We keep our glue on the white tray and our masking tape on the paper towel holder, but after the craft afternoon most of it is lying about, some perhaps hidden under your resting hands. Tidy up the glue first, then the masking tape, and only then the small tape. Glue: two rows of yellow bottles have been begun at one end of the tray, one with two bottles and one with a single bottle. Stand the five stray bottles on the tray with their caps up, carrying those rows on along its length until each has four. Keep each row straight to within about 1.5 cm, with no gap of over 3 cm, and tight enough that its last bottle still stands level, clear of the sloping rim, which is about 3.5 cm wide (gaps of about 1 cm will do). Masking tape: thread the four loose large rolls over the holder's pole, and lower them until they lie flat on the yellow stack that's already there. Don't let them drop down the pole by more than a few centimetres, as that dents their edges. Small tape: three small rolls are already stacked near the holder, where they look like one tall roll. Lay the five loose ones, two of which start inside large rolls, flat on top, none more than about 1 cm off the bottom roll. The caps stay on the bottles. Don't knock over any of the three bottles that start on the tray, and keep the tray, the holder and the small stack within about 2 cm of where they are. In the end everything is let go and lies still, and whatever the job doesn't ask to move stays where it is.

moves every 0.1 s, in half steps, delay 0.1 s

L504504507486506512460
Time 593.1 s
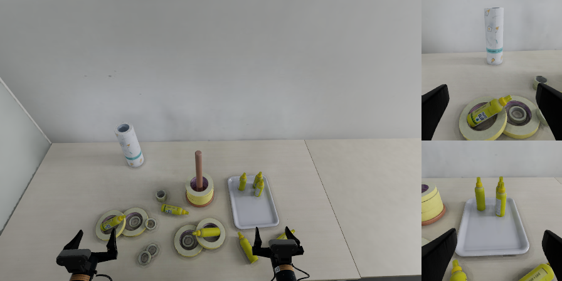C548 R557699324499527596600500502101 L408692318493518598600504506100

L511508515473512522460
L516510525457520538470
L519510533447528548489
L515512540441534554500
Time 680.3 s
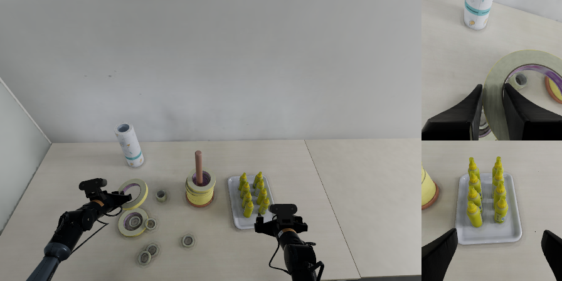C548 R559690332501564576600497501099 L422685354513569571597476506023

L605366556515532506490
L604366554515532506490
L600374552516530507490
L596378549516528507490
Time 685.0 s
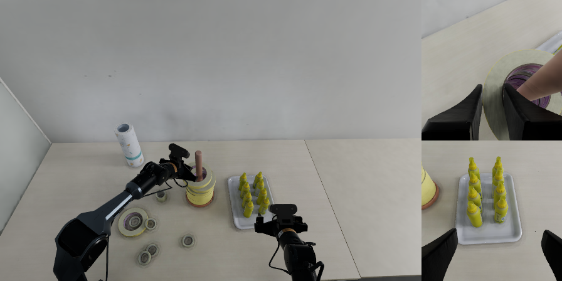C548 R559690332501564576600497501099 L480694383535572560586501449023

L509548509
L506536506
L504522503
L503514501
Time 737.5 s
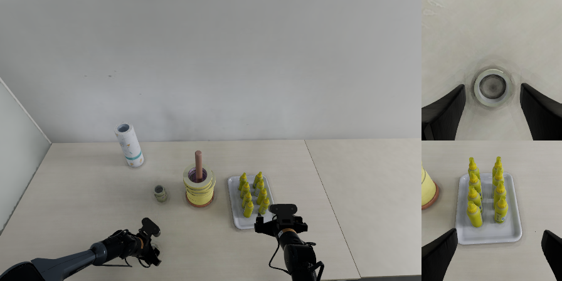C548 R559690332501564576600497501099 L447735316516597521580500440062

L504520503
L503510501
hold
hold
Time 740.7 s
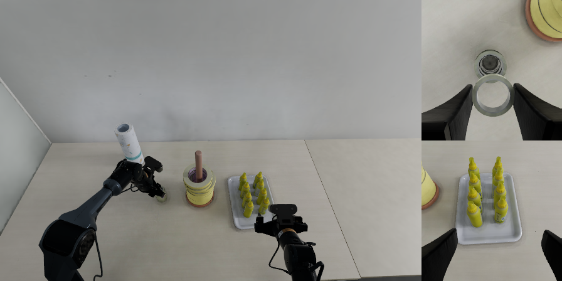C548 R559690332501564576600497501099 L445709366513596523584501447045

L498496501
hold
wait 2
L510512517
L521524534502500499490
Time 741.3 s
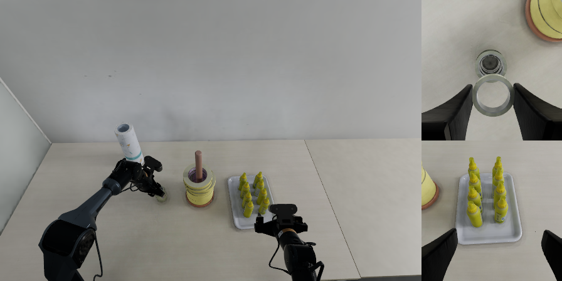C548 R559690332501564576600497501099 L445709367513596523585501447045

L525534541503500498490
L524538539505498497490
L521532529
L518524520503500498490
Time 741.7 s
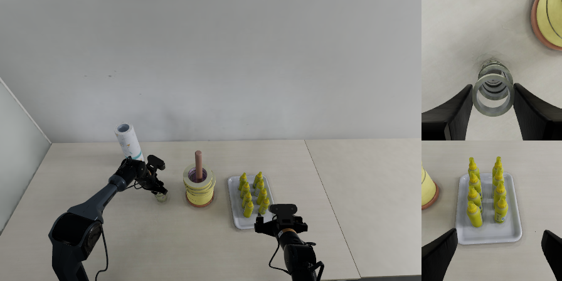C548 R559690332501564576600497501099 L447715372514596523585501447045

L513514511
L511508508
L511502508
L510502506
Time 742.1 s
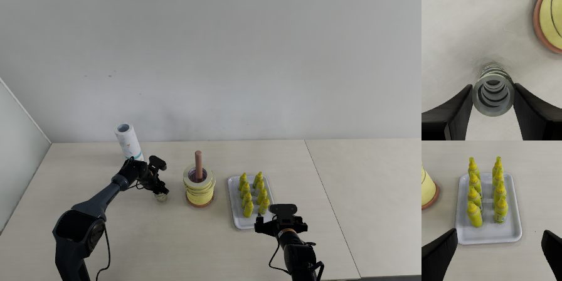C548 R559690332501564576600497501099 L447716373514596523585501447045

L510502506503500498519
L510502506503500498519
L509502504502500499516
L505504502
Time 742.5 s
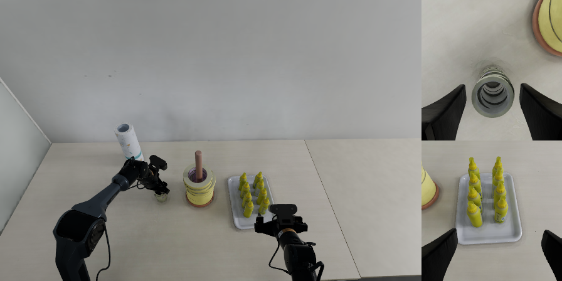C548 R559690332501564576600497501099 L448716374514596524585501447062

hold
hold
hold
hold
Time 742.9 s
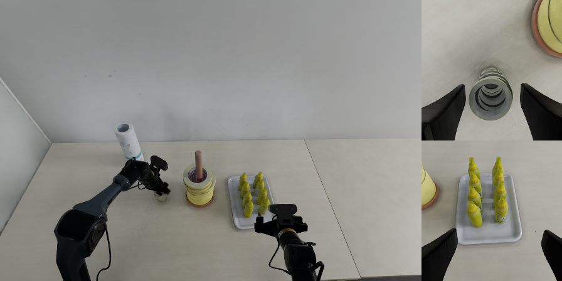C548 R559690332501564576600497501099 L449717374514596524585501447062

L495474496
L492450490
L464428460504490500538
L433416434508480498538
L401430409514468497523
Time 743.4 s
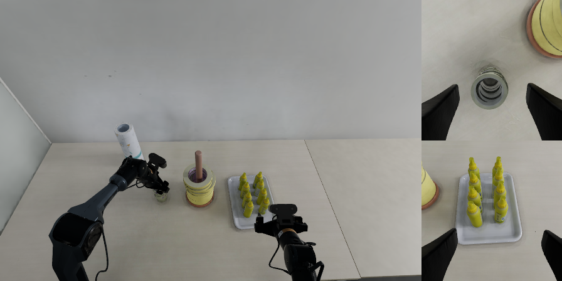C548 R559690332501564576600497501099 L447707370516595528587501450095

L377450399519458496500
L367466398526452497500
L367470400530450497500
L368474399533448498500
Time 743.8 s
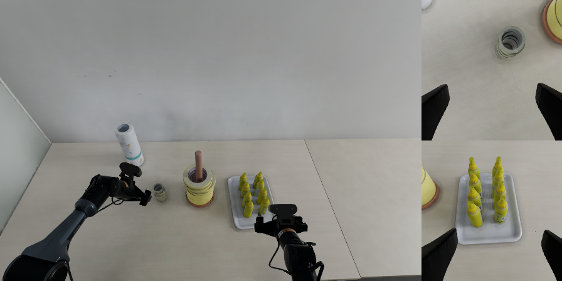C548 R559690332501564576600497501099 L427698353510590543596502473099

L370476399535446497500
L374480398537444500500
L377482399536444503500
L391486407532446505500
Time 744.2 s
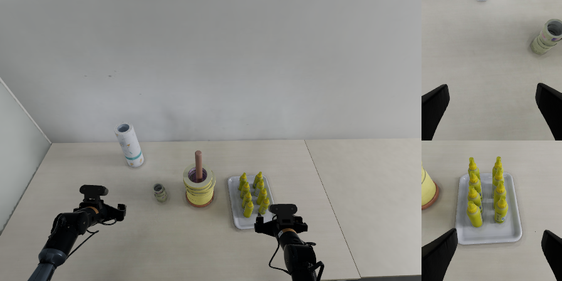C548 R559690332501564576600497501099 L407694336495579561600502505099

L404488414529450507500
L425492432523458508500
L440494442518466508500
L462498464510478506500
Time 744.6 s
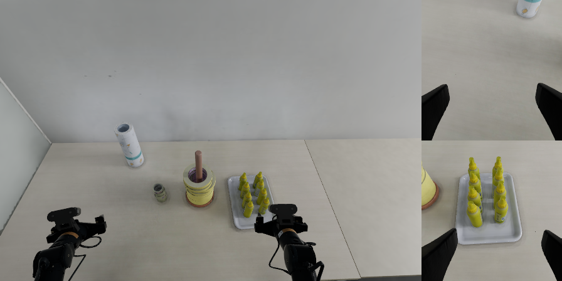C548 R559690332501564576600497501099 L394691324477568569595502531099

L478502480505490504500
L491506491
L495506496
L498506497
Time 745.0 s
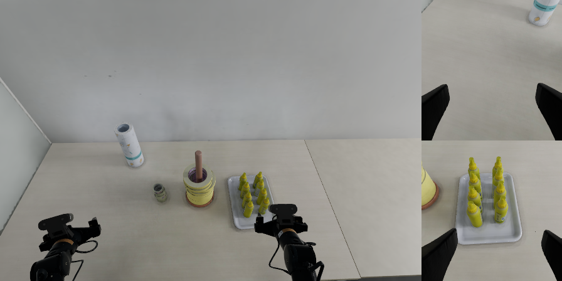C548 R559690332501564576600497501099 L391690322473566570594501535099

L498506497
L498504497
L496502497
hold
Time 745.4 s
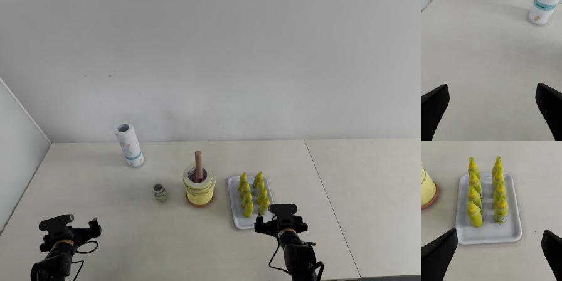C548 R559690332501564576600497501099 L391691322473566570594502535099

hold
hold
hold
hold
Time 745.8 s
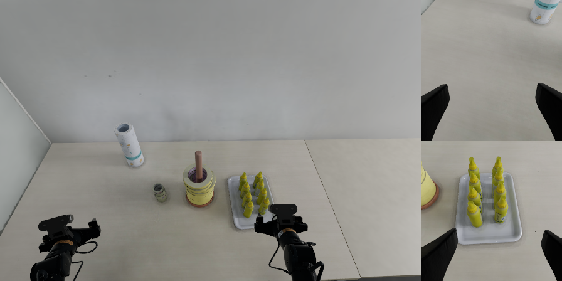C548 R559690332501564576600497501099 L391691322472566570594503535099

hold
hold
hold
hold
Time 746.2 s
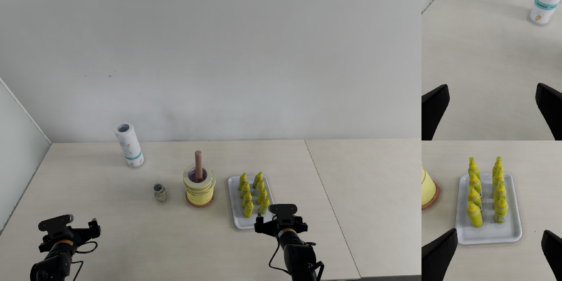C548 R559690332501564576600497501099 L391691322472566570594502535099

hold
hold
hold
hold
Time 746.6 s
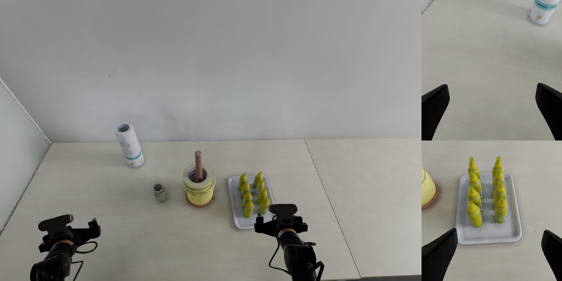C548 R559690332501564576600497501099 L391691322472566570594502535099

hold
hold
hold
hold
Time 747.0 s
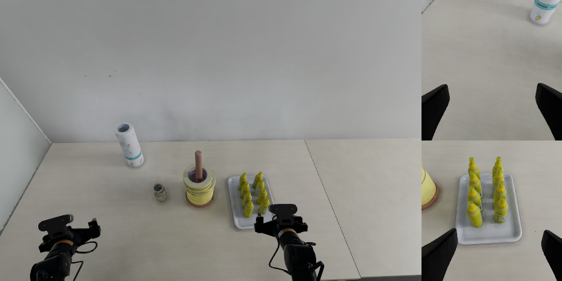C548 R559690332501564576600497501099 L391691322472566570594502535099

done
